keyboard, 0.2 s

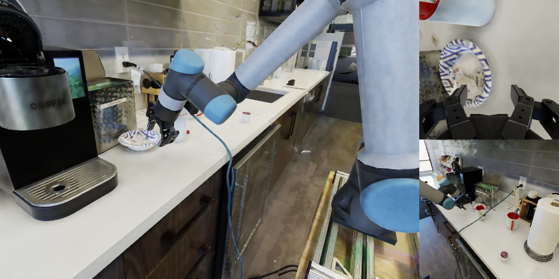R -155 302 684, -38 85 37, 62 53 -59, 62. Camera 378, 3 41 91, 100 -6 0

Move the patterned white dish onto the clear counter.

> a3 f8 w5 x34
